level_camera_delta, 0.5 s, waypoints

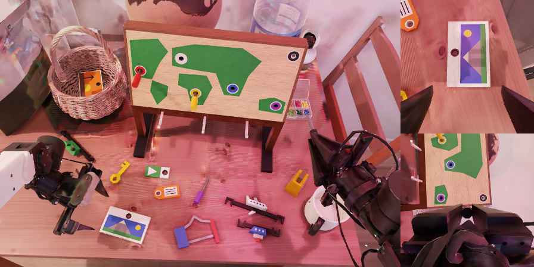R 217 505 296, -36 22 91, 9 -96 27, 14. L -221 795 262, 49 86 -12, -27 2 -96, 82. Camera 849, 3 85 52, 100 -3 0

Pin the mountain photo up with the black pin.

R500500500500500500486 L522545491496500499501
